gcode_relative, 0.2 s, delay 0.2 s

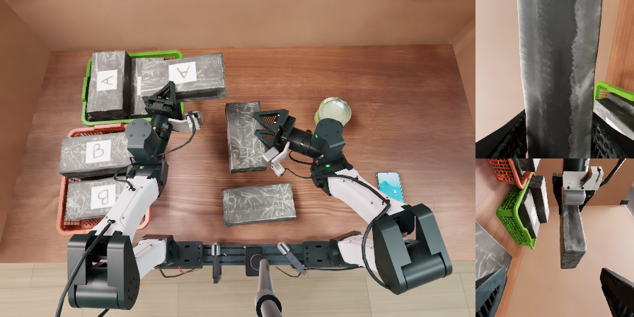R 324 -15 239, 43 90 -8, 5 7 100, 87. L 410 210 265, 97 -21 -7, -8 -5 -100, 47. Camera 15 26 913, 31 2 -95, 0 -100 -2

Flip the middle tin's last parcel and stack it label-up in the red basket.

T1 G91 G1 X-16.6 Y-16.9 Z-12.3 A-2.5 B1.1 C-0.5 S87.3
T2 G91 G1 X11.2 Y9.1 Z-3.1 A0.0 B1.2 C7.7 S2.4
